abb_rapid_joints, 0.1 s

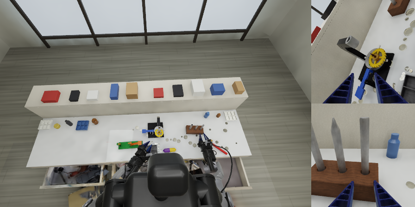R joints 10 -29 1 -77 1 -26 -61, 404 -402 63, 99 5 -13, 5 -100 1, 32. L joints 15 40 -36 -135 -15 22 106, 317 50 179, 75 -59 -30, -59 -40 -70, 34. Camera 31 19 1317, 49 -2 -87, -5 -100 0
T_ROB_R: MoveAbsJ [10.5,-29.2,1.3,-76.9,1.3,-25.5,-60.7], vmax, fine, tool0;
T_ROB_R: g_MoveTo 32.2;
T_ROB_L: MoveAbsJ [14.8,39.8,-36.4,-135.5,-15.4,21.7,106.3], vmax, fine, tool0;
T_ROB_L: g_MoveTo 34.4;

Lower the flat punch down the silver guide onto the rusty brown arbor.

T_ROB_R: MoveAbsJ [10.2,-29.1,1.0,-76.0,1.1,-26.2,-60.7], vmax, fine, tool0;
T_ROB_R: g_MoveTo 32.3;
